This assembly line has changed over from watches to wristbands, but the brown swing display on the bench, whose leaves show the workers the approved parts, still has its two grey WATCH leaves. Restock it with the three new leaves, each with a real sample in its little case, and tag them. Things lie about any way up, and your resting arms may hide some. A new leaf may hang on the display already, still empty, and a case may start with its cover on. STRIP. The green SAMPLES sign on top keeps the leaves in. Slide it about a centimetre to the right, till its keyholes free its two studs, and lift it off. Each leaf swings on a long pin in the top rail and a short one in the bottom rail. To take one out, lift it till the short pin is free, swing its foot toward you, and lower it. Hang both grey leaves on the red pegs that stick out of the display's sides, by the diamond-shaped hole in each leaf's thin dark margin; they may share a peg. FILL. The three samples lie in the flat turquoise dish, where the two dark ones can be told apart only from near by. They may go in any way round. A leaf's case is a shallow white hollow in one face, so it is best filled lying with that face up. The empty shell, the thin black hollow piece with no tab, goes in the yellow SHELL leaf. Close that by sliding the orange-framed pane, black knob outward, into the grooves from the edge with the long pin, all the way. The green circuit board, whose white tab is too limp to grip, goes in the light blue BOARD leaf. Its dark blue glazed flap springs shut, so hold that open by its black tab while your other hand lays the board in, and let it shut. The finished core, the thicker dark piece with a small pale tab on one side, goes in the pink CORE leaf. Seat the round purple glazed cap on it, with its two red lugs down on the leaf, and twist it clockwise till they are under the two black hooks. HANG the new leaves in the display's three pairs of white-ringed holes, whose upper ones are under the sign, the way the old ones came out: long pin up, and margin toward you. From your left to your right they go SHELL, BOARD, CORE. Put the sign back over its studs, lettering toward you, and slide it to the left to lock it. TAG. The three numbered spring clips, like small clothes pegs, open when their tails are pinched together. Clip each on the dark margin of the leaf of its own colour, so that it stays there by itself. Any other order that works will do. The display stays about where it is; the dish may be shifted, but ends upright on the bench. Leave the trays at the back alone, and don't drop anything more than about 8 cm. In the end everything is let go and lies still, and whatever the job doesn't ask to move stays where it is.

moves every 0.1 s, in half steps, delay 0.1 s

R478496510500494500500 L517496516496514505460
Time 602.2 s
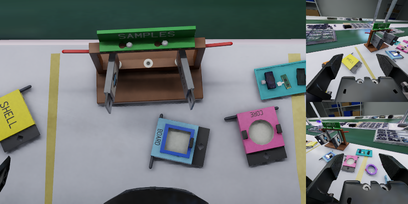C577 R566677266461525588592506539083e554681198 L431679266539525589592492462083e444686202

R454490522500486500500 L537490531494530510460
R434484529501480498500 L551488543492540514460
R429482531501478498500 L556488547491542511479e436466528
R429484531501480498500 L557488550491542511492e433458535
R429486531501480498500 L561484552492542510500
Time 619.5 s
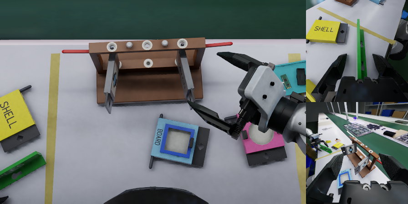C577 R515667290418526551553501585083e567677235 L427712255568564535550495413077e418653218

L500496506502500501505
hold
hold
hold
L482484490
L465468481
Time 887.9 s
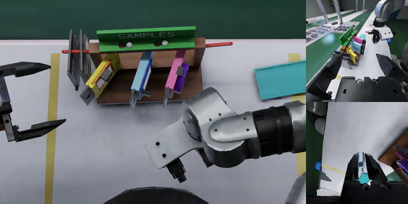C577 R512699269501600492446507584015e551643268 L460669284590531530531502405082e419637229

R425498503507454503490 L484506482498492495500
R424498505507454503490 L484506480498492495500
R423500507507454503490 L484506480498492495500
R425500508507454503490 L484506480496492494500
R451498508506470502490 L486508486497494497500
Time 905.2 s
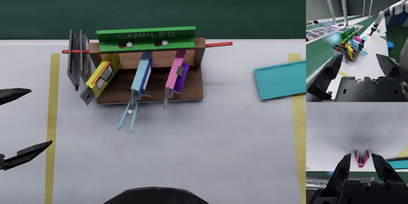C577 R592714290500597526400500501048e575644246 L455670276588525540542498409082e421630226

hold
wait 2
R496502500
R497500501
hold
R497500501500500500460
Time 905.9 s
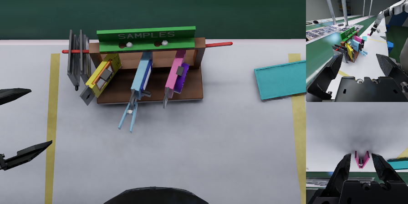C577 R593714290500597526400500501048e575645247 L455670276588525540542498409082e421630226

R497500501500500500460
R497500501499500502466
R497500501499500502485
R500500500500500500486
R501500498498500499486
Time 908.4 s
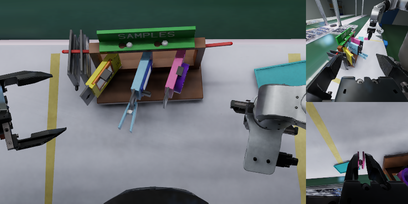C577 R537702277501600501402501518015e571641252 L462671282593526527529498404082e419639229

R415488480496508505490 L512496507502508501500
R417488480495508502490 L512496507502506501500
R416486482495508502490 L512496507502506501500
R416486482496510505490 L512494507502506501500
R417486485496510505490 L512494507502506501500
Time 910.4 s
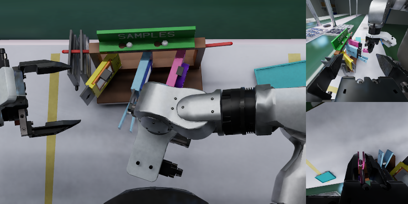C577 R498698272499600491405502531015e543641271 L468671285595527518519498402082e419644233

R487492501e489484500 L502496501
R492494499
R493496497
R492494499
R492494499
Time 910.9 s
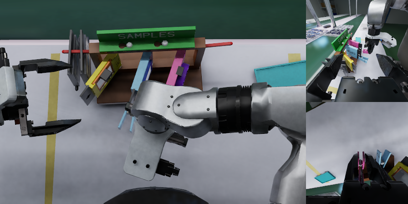C577 R497698272499600490405502531015e542639271 L468670285595526518519499402082e419644233

R494494500
R494496500
R496498498
hold
hold
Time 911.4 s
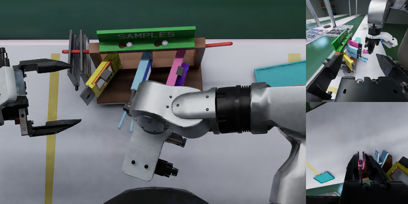C577 R497698272497600491405500531015e542639271 L468670285595526518519499402082e419644233

hold
R501500503
R502502505
R503504508
R504506510
R503506508
R505506504
R504504502
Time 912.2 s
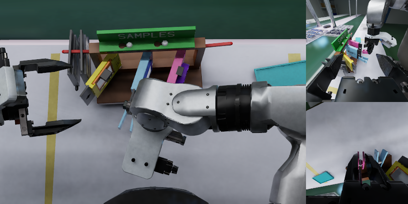C577 R496698273497599490405500531015e542639271 L468670285595526518519499402082e419644233

R504504502
R504504502
R504504502
R504502502
hold
hold
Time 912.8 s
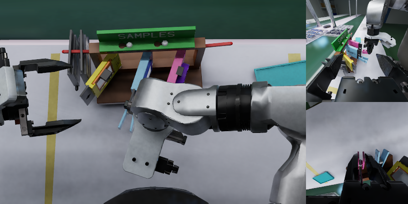C577 R497698273497599490405500531015e542640271 L468670285595526518519499402082e419644233

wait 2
R501502503
R501502507
R502500512
R503498514
R505498515
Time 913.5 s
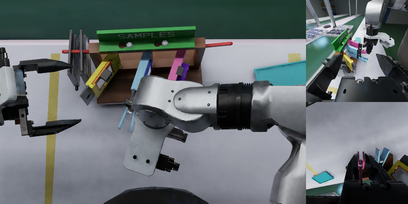C577 R497698274497599490405500531015e542640271 L468670285595526518519499402082e419644233

R505500515
R505500515
R503500514e496490500
R502498510e496488500
R502498505
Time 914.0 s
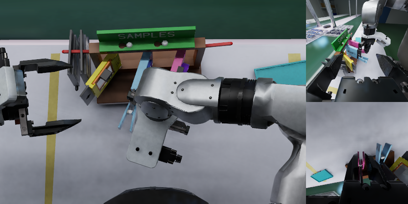C577 R498698278498600491405500530015e542640271 L468670285595526518519499402082e419644233

hold
hold
hold
hold
hold
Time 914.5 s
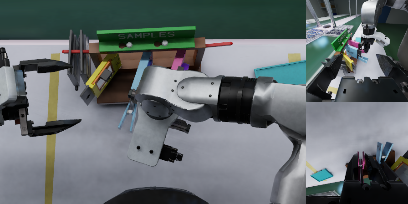C577 R498698277498600491405501530015e542639271 L468670285595526518519499402082e419644233

hold
hold
hold
R500500500500500500526 L500500500500502500466
R500500500500500500526 L500500500500502500466
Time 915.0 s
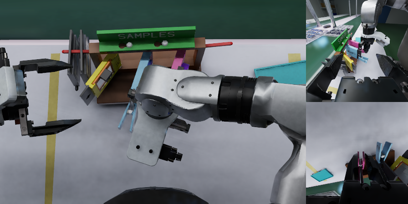C577 R498698278497600491405500531021e542639271 L468670285595526518519499402070e419644233

R500500500500500500519 L500502500500500500479
hold
hold
hold
hold
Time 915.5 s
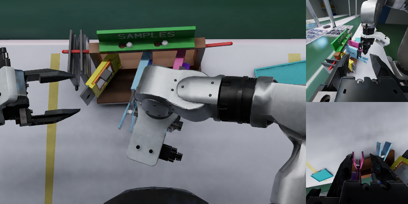C577 R498698278497600491405500531039e542638271 L468670285595526518519499402049e419646233

R500486500 L478520506500492494500
R501472503 L459542511503484488500
R499468502 L455546514502482486500
R498468499498500504500 L450544510503478488500
R498466499499504508500 L443546506502474490500
R498470499498504510500 L447544502501476492500
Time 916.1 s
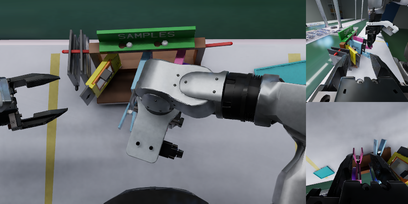C577 R498692279495599491406498533039e544636270 L458680287593519531532498405049e418651232

R496474498496506520500 L445540496500476496500
R494476498493510527500 L439542490496472498500
R496482498494510526500e536496487 L446538488496476498500
R493482495495510528500 L446534484496474500500
R493482495493512532500 L439534479493472501500
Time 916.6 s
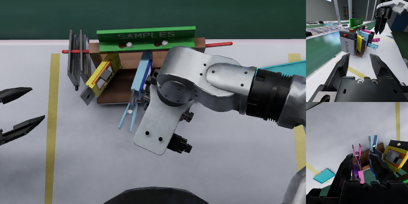C577 R499687280479597490410485540039e551635267 L447688285586517548549496413049e418654229

R496484494493510527500 L448528480493476501500
R493482495494510530500 L445524477494474504500
R493478495495512533500 L440526468491472505500
R495482496495510528500 L449524472491476505500
R491480496495510528500 L446518473493476506500e500500470
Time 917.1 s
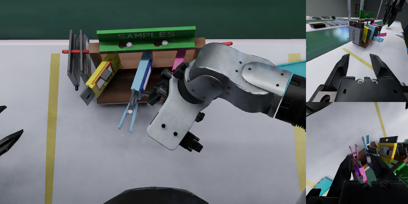C577 R499683280457590490421468552039e559636263 L435694279575522562565492424049e418654224

R491478496493512532500 L439520464491474507500e499498465
R494480498495510528500 L449514472493478506500
R493478495494510530500 L449506477495478507500
R493476497494512534500 L441512464491472507500
R494480498495510528500 L451514467491476507500
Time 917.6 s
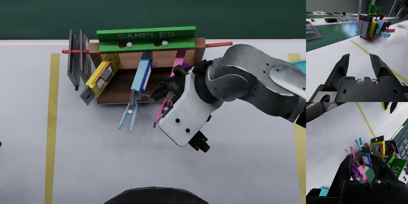C577 R499679281438578493436454561039e565638259 L424697272562530573578491438049e418654218

R493478497494510530500 L449512468491476507500e502496468
R493474497494512534500 L440512462490472509500e504496465
R498470499491518542500e530526469 L431518454486466512500
R494466498492516544500e526526470 L432518456486466512500
R492464499495516543500 L436522460489466511500
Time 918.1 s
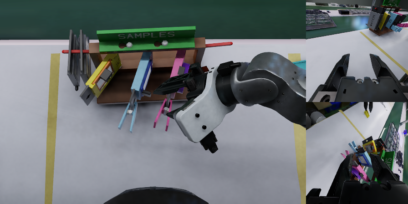C577 R499675282420560498457445571039e570641253 L412699264544539581589493456049e418652212

R493462501497514538500 L443528461487470510500
R494472498496510531500 L454528465488474508500e509512469
R495478496496508524500 L462530467488480508500e509514469
R495484496499506519500 L472530473489484506500
R497486497498504516500 L476524484491488507500
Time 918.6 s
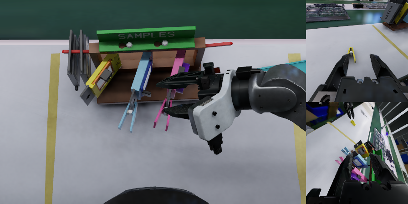C577 R499670283409542506477438575039e573643249 L403704260526544586596497472049e419654208

R497488497496504514500 L483524480490490502500
R497490497497504512500 L485522479492492503500
R499492497498504510500 L488524478491492501500
R498494495497502507500 L489524476491492501500
R498494495497502507500 L490522476491494501500
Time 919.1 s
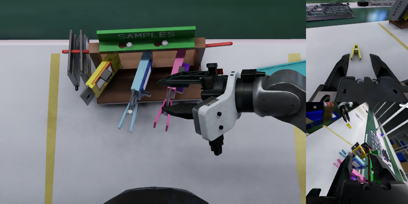C577 R499669283407535509483438576039e574644248 L400706259521545587597499478049e420655207

R498494495497502507500 L490522476490494502500
R498496495497500507500 L491520479490494502500
R498496495498500506500 L495518481491494501500e506506485
R498498495 L497516481492496499500e505506487
R500498496 L498512484494498500500
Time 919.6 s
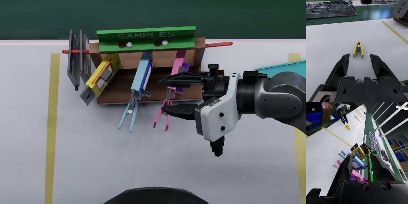C577 R499668283406533510486437577039e574644248 L398708258517547586598499481049e420657206

R500500496 L498508488
R498498495 L499510487494500500500
R497500497 L499510487494500500500
L499508487
L500506489
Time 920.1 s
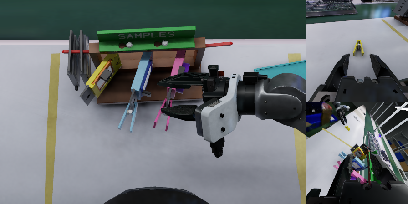C577 R499668283406532509487438577039e574644247 L398708257517548586598500481049e421657206

L500506494
hold
hold
hold
hold
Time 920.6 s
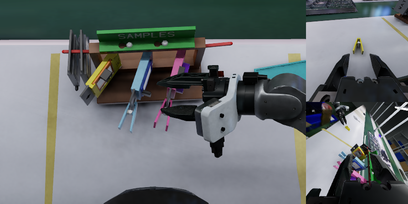C577 R498668283406532509487438577039e574644247 L398709256517549585598499481049e421659206

L494506500500506500500
L487514499501514498500
L489520506500510500500
L492522503495504502500
L501516507493502501500
L503508508
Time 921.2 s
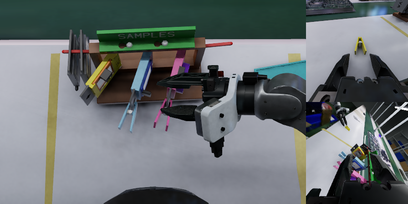C577 R498668283406532509487438577039e574644247 L397712259523548585597499475049e422665210

L502506510
L503504514
L500504515
L500504511
L501504509
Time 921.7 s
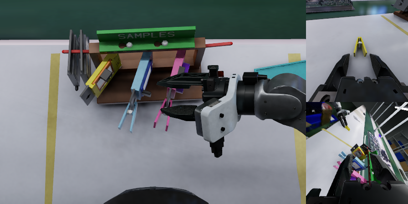C577 R498668283406532509487438577039e574644247 L398713261523549584597498475049e422665211

L502506510
L504504512
L501502507
hold
hold
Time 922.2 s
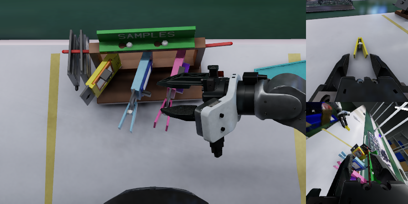C577 R498668283406532509487438577039e574644247 L398714262523549584597498475049e422666212

hold
L499500502500500500460
L501500503500500500460
L501500503500500500466
L502500501500500500485
L500500500500500500486
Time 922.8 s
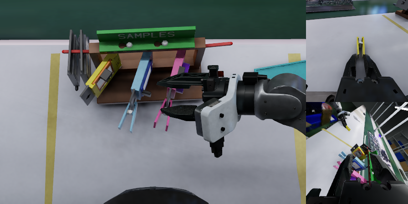C577 R498668283406532509487438577039e574644247 L398714262523549584597498475016e422666212

L500500500500502500486
L500500500500500500486
L507460503500500496490
L517418507502500490490
L550402532506504474490
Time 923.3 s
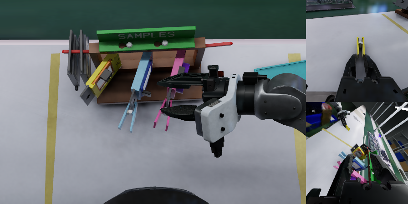C577 R498668283406532509487438577039e574644247 L398710259524554581597496474016e421660211

L578406561514504462490
L589430561514506462490
L586444553514508467490e502466494
L578454546514508471490e504488480
L578462537514512482490
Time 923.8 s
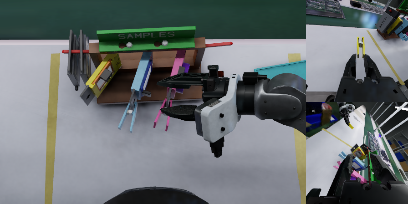C577 R498668283406532509487438577039e574644247 L415697266539544581592473471016e419643210

L584468533514516488490
L581472525515514491490
L582476521519514497490
L585478520523516503490e502514484
L585482514523516507490e503518482
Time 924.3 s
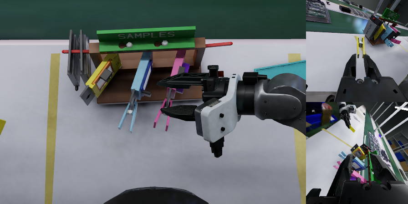C577 R498668283406532509487438577039e574644247 L432694271549536579587472459016e419642208

L587488510521514513490
L587492510519514517490
L582490512522514516490
L559492510515510511490
L548494509509508510490
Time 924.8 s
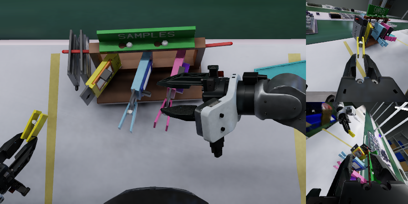C577 R498668283406532509487438577039e574644247 L448693273553532579585487449016e419645208

L541494511507506509490
L542492513507508509490
L537492511505506509490
L531492509504506506490
L527490509505504504490
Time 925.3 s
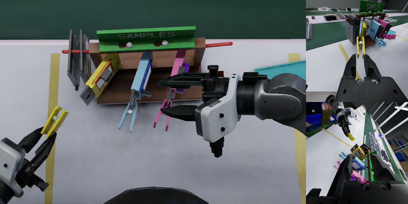C577 R498668283406532509487438577039e574644247 L455693275552535578584494446016e418645210

L523490507506504502490
L520492504505504504490
L517492505506504502490
L518490508506504502490
L518490508
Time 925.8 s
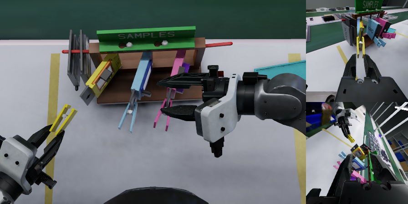C577 R498668283406532509487438577039e574644247 L457693276552536577583498445016e418646211

L516490504
L512490503
L510490502
L509490504
L507490503
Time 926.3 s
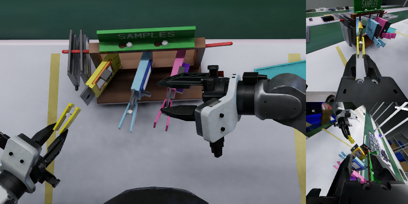C577 R498668283406532509487438577039e574644247 L459694277552537577583499444016e418646212

L507488503
L506492502
L504492502
L501494503
hold
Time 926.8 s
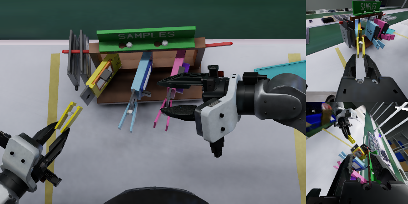C577 R498668283406532509487438577039e574644247 L459693277553535577583499444016e418646212

hold
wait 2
L501502503
L502504505499502502490
L504510506
L502516505
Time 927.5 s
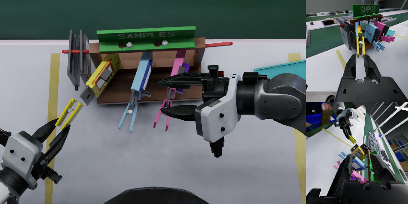C577 R498668283406532509487438577039e574644247 L460692278554533577582500443016e418647212

L499514502
L497514497
L498510495
L497508497
L497506497
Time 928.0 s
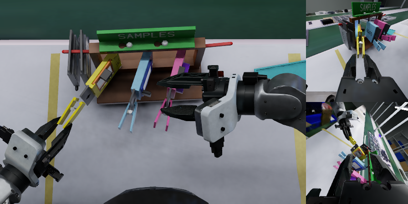C577 R498668283406532509487438577039e574644247 L460693279554534577582500443016e418648213

L497506497
L499504497
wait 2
L501502503500502500490
L504504506
L506504511
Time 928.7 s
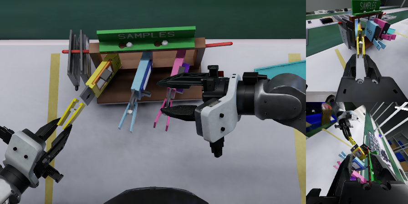C577 R498668283406532509487438577039e574644247 L461693279554535576581500442016e418648213

L506504511
L507504509
L504502506
L504500506
L506500507
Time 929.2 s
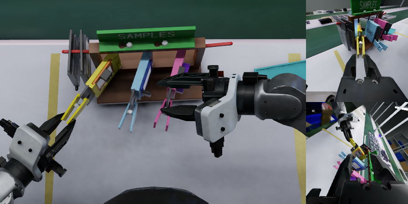C577 R498668283406532509487438577039e574644247 L462694281555535576581500442016e418650214

L507498509
L507500509
L504500506
L503498503
hold
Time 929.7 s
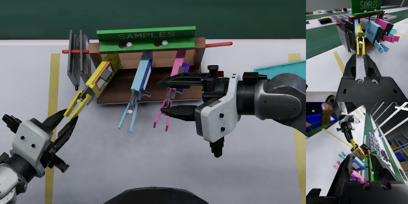C577 R498668283406532509487438577039e574644247 L463694282555535576581500442016e418651215

hold
hold
L502498501501502498526
L502498501500502500526
L499498502500500500519
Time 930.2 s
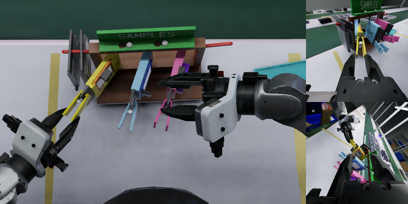C577 R498668283406532509487438577039e574644247 L463693282555535576581500441038e418651215

hold
hold
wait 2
L493494486
L483490473
L478476469
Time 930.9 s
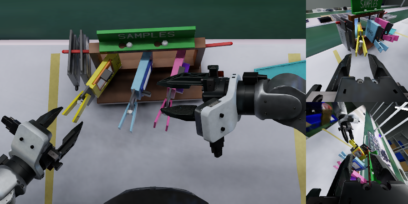C577 R498668283406532509487438577039e574644247 L461695279554538575582498442040e418648214

L478464475507502499500
L480446485509508499500
L484428496509512499500
L485400505510520502500
L482386507507526503500
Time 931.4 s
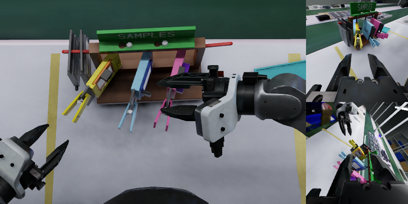C577 R498668283406532509487438577039e574644247 L457685273559538571578497437040e419638210

L487420505505520504500
L493456506503510503500
L497488503
L493498501
L493500501
